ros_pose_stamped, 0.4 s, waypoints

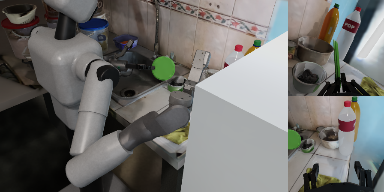R 252 -442 467, 90 35 -27, 36 -93 -2, 72. L 412 -49 307, 57 -82 4, -75 -50 43, 3. Camera -392 -858 949, 55 60 -58, 74 -67 0
right_pose: {position: {x: 0.2523, y: -0.4420, z: 0.4667}, orientation: {x: -0.784, y: -0.139, z: -0.592, w: 0.120}}
right_gripper: {position: 0.0724}
left_pose: {position: {x: 0.4122, y: -0.0487, z: 0.3071}, orientation: {x: 0.670, y: -0.177, z: 0.551, w: 0.466}}
left_gripper: {position: 0.0034}

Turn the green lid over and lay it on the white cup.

left_pose: {position: {x: 0.4456, y: -0.0677, z: 0.2911}, orientation: {x: 0.677, y: 0.088, z: 0.454, w: 0.573}}
left_gripper: {position: 0.0000}
